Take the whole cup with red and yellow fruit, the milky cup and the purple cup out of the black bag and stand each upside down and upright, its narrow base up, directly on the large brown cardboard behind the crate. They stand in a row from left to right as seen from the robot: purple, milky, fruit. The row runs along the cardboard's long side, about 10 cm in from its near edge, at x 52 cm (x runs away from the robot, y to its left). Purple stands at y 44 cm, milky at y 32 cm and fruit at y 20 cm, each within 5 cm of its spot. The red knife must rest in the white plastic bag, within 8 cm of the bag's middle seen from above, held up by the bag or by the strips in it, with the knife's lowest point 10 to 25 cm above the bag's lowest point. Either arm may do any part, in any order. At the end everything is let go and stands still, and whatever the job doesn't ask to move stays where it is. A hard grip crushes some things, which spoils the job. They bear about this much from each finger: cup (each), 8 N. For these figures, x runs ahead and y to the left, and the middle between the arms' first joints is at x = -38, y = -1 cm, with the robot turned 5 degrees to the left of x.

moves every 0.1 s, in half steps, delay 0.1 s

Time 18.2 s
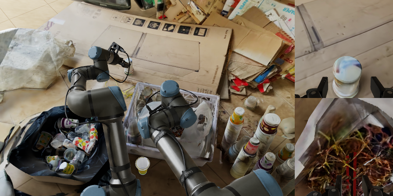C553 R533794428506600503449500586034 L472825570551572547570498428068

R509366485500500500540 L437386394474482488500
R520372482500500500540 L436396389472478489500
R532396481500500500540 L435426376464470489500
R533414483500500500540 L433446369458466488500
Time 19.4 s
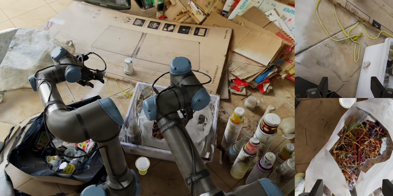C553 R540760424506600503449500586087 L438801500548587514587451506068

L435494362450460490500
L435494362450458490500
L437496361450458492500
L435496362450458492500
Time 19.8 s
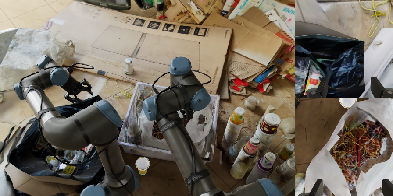C553 R540760423506600503449500586087 L427801478551586500579453540068

L440512363450460492500
L441526367449458493500
L453552382452462498500
L459566397455466501500
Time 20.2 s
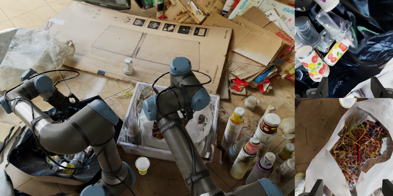C553 R540760423506600503449500586087 L416803453557581486562468572068

L474572424466476503500
L479566441473480501500
L489550464484488502500
L492534475488490501500
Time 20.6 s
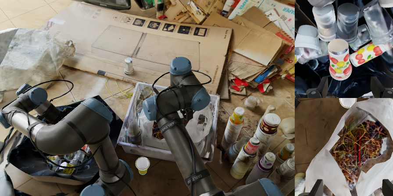C553 R540760423506600503449500586087 L410817436560577477547489588068

L497516488494496502500
L497506495
hold
hold
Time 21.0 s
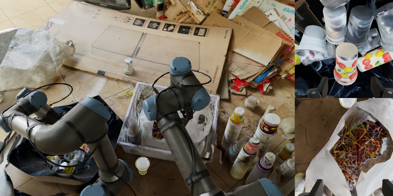C553 R540760423506600503449500586087 L409820434560576476544493589068

hold
L507510496
L514520492
L531540484500504500500
L542550479
L544556478
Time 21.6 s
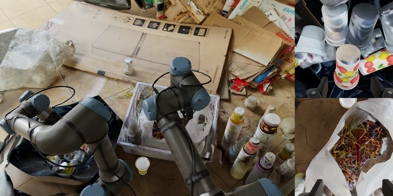C553 R540760423506600503449500586087 L413825432560576475545493589068

L539552484
L530542490
L525534492
L517526494
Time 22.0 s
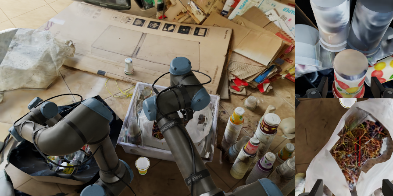C553 R540760423506600503449500586087 L419834429560576475546493589068

L515522494
L509512496
L504504499
hold
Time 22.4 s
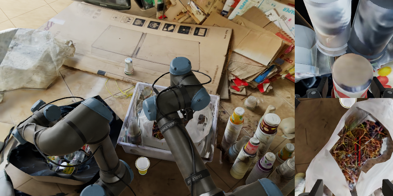C553 R540760423506600503449500586087 L421837428560576475546493589068

hold
L502500501
hold
L502500501500500500484
L500500500500500500484
L500500500500500500484
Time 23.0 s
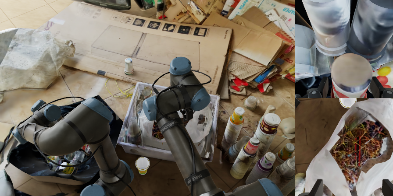C553 R540760423506600503449500586087 L422838429560576475546493589059

hold
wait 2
L500484500
L501470502
L502442506
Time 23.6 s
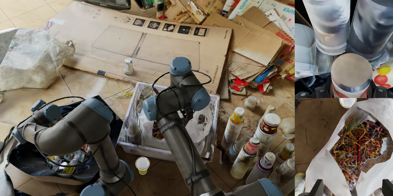C553 R540760423506600503449500586087 L422836428560576475546493589051

L503426512
L504420515
L505428517
L504448514
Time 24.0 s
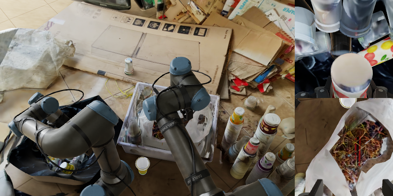C553 R540760423506600503449500586087 L422824431560576475546493589051

L503462510
L502482506
L501490504
hold
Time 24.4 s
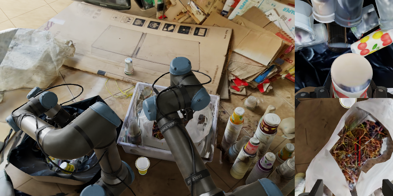C553 R540760423506600503449500586087 L423818432560576475546493589051

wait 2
L499488511504502501500
L500476523508504500500
L499446552516510498500
L501424574522514496500
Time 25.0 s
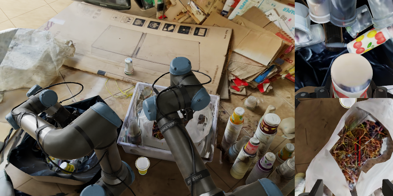C553 R540760423506600503449500586087 L423815435559577476547490587051

L510412603532520498500
L519416613537524499500
L540434624543528499500
L554452627544532503500
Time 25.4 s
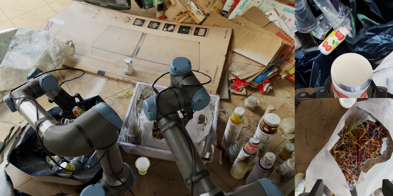C553 R540760423506600503449500586087 L425799454558580485558472577051

L572482628547534506500
L580498624546534509500
L587514620546534509500
L591516619546534509500
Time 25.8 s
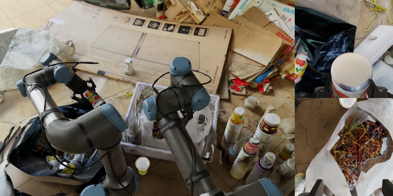C553 R540760423506600503449500586087 L438795477552585498573456552051

L590516617548534510500
L592518617546534509500
L590518617546534509500
L590518617546534509500
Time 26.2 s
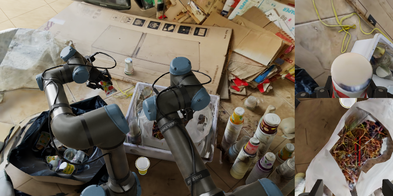C553 R540760423506600503449500586087 L455798499548587514584450519051

L588516618548534510500
L591516619546534511500
L591516619546534511500
L591516619546534511500
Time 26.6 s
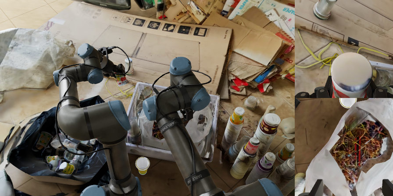C553 R540760423506600503449500586087 L471800521547583529588455486051

L590518617546534509500
L591518619546534509500
L590524617546532509500
L590528617546532511500
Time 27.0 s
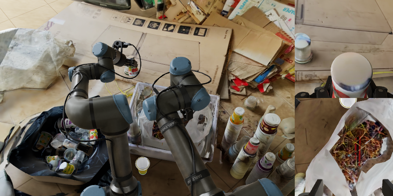C553 R540760423506600503449500586087 L488803543550575543584469455051

L580562603540528512500
L574592592537524513500
L555616570528518511500
L546616558523514510500
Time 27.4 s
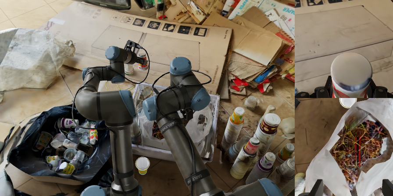C553 R540760423506600503449500586087 L503814562553567552576490436051

L528604536515508509500
L519594526510504506500
L507572511
L503560505
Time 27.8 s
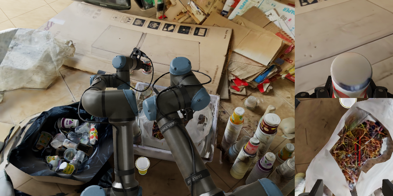C553 R540760423506600503449500586087 L508832569553564556573500431051

L499540498
L499536498
L499522498
L499514498
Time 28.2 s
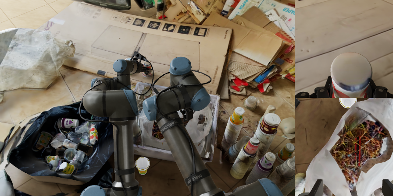C553 R540760423506600503449500586087 L508838569553564556573500431051

L500506500
L500506500
L500506500
L499506498
L499504498
hold
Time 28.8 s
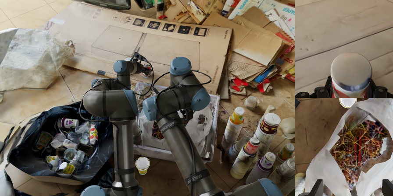C553 R540760423506600503449500586087 L508839569553564556573500431051

hold
hold
L500502500500500500511
L500502500500500500511
L492488492500500500510
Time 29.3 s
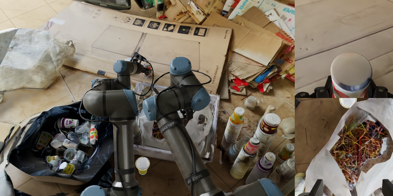C553 R540760423506600503449500586087 L508839569553564556573500431057

L483474484
L463440462
L449416447501500502500
L441394424500502508500
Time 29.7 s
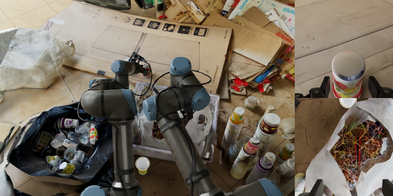C553 R540760423506600503449500586087 L504834564553564556573500431062

L442386414500504515500
L436388403498508523500
L431396400496510526500
L413422396494516533500
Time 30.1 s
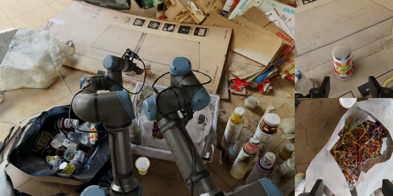C553 R540760423506600503449500586087 L493815548548570553570506429062

L401444396491518537500
L385474400489522544500
L382488403487524545500
L380498405487526545500
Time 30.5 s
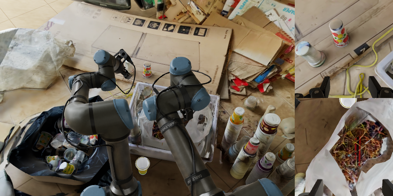C553 R540760423506600503449500586087 L475807529534584543557517420062

L380498405485526545500
L380498403485524547500
L378498404485524547500
L380498403487524545500
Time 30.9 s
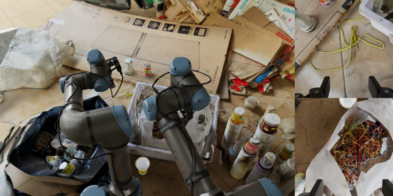C553 R540760423506600503449500586087 L453808511514594530537523410062

L378498404485526545500
L380498403485526545500
L380498403485526547500
L386516402485526545500
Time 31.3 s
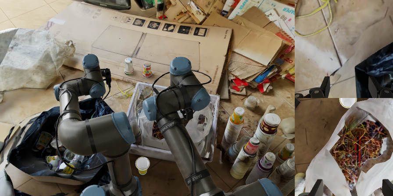C553 R540760423506600503449500586087 L431808493489597520514521403062

L394532402483524546500
L416556408483522539500
L435566418484518533500
L459568436488514524500
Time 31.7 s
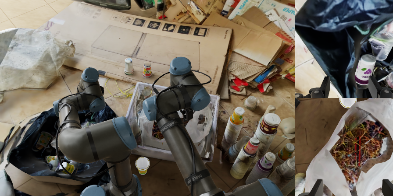C553 R540760423506600503449500586087 L413816476466593513494512401062

L472562449488510518500
L487546466492506510500
L492534477494504508500
L496514491
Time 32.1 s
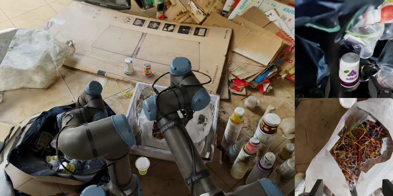C553 R540760423506600503449500586087 L408826467457590509487504401062

L497506497
hold
hold
L492510502
L486522504
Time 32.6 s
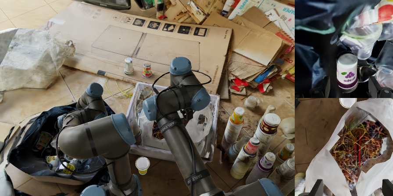C553 R540760423506600503449500586087 L408828466455589509486503401062

L472544505501500498500
L467558507
L467564507
L473560507
